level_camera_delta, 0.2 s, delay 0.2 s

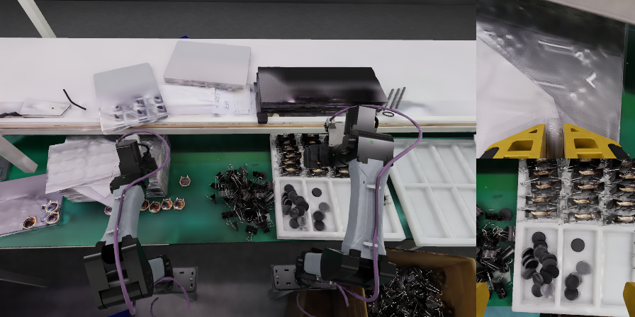R 276 617 400, -2 89 45, 100 1 4, 93. L -320 744 475, -24 63 74, 93 -6 35, 9. Camera 920, 2 84 54, 100 -2 0

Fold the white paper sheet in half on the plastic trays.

L499393482518499477498
